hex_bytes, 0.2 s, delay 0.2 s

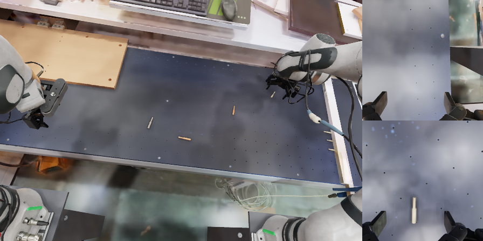R 570 817 593, 0 100 1, 81 0 -59, 89. L -388 708 351, 1 100 0, -18 0 -98, 89. Camera 838, 10 89 45, 99 -11 0

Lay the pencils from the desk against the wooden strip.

800800800800800800004800800800800800800001
